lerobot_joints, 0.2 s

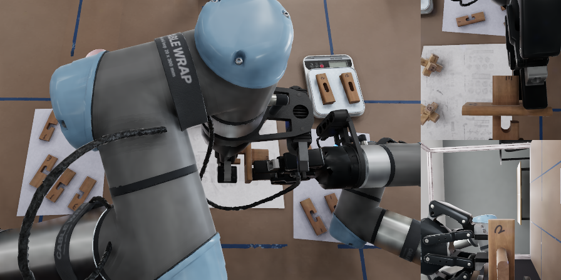R joints 29 -70 83 38 111 113, 317 -109 286, -6 100 4, -3 4 -100, 45. L joints -25 -155 -103 -55 -106 19, 342 -52 299, 0 0 -100, -100 1 0, 28. Camera 182 -25 809, 34 -1 -94, 0 -100 1
{"right_j1.pos": 29.2, "right_j2.pos": -70.3, "right_j3.pos": 82.8, "right_j4.pos": 38.0, "right_j5.pos": 111.1, "right_j6.pos": 113.5, "right_grip.pos": 51, "left_j1.pos": -25.5, "left_j2.pos": -155.4, "left_j3.pos": -103.4, "left_j4.pos": -55.0, "left_j5.pos": -106.1, "left_j6.pos": 18.6, "left_grip.pos": 32}

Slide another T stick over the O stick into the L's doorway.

{"right_j1.pos": 32.3, "right_j2.pos": -76.9, "right_j3.pos": 88.3, "right_j4.pos": 34.4, "right_j5.pos": 115.3, "right_j6.pos": 112.0, "right_grip.pos": 51, "left_j1.pos": -25.5, "left_j2.pos": -155.4, "left_j3.pos": -103.4, "left_j4.pos": -55.0, "left_j5.pos": -106.1, "left_j6.pos": 18.6, "left_grip.pos": 0}
